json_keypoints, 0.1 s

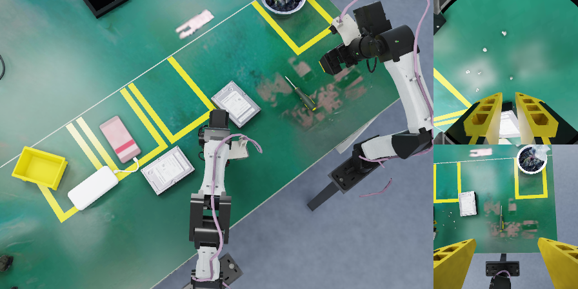R 270 -353 300, 46 2 -89, -1 -100 -3, 94. L 286 69 55, 5 0 -100, -92 38 -5, 21. Camera -20 297 1413, 24 -18 -95, -60 -80 0
{"right": {"points": [214.5, -355.0, 406.8, 270.3, -295.7, 301.7, 268.8, -410.1, 298.7]}, "left": {"points": [280.4, 69.2, 175.3, 267.4, 76.5, 54.5, 305.1, 61.1, 56.4]}}

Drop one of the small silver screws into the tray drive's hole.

{"left": {"points": [281.0, 64.6, 169.9, 272.4, 70.6, 48.7, 306.6, 50.1, 51.9]}}
